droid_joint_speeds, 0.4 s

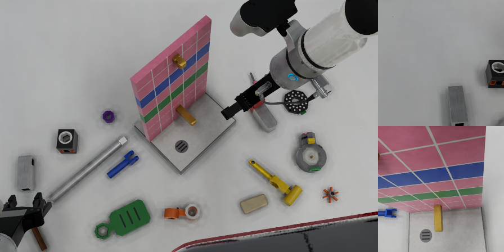R joints 44 119 -81 -65 33 87 -15, 393 -84 129, 12 34 -93, 54 -81 -23, 62. L joints 24 -110 108 96 -25 -29 7, 295 306 66, 64 -5 -77, -6 -100 1, 37. Camera 100 55 831, 35 -6 -93, -16 -99 0

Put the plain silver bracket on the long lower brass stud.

[0.00, 0.00, 0.00, 0.00, 0.00, 0.00, 0.00, 0.00, 0.04, 0.04, 0.05, -0.11, -0.06, 0.23, 0.04, 0.40]
